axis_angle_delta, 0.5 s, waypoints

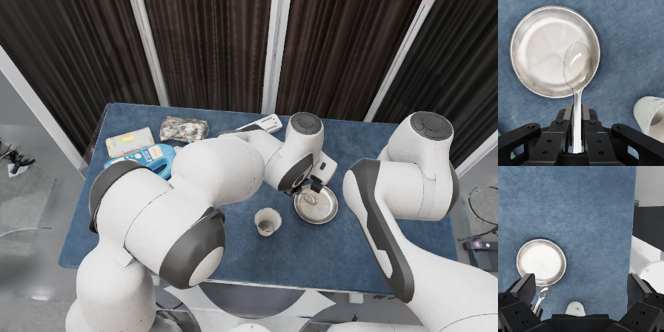R 329 -254 306, -1 1 -100, -100 2 1, 85. L 436 -101 129, -2 -7 -100, -87 49 -2, 7. Camera -46 34 1172, 46 1 -89, 6 -100 2

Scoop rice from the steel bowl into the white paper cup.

left position: 1.2 -6.0 -7.9; rotation: -0.39 0.43 0.81 6.4; gripper: 0.0
